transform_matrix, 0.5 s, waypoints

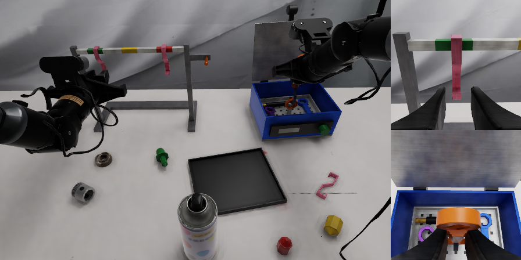R 563 -238 137, 67 5 -74, 7 -100 -1, 16. L 541 233 176, 100 -3 -8, -3 -100 0, 25. Camera 16 -12 480, 73 4 -68, 1 -100 -5
right matrix: 0.739 0.067 0.671 0.563 0.046 -0.998 0.049 -0.238 0.672 -0.006 -0.740 0.137; gripper: 0.016
left matrix: 0.082 -0.032 0.996 0.541 -0.005 -0.999 -0.032 0.233 0.997 -0.003 -0.082 0.176; gripper: 0.025

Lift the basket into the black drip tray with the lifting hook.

right matrix: 0.733 0.064 0.677 0.560 0.044 -0.998 0.047 -0.235 0.679 -0.005 -0.734 0.151; gripper: 0.000
left matrix: 0.082 -0.032 0.996 0.541 -0.006 -0.999 -0.032 0.233 0.997 -0.003 -0.082 0.176
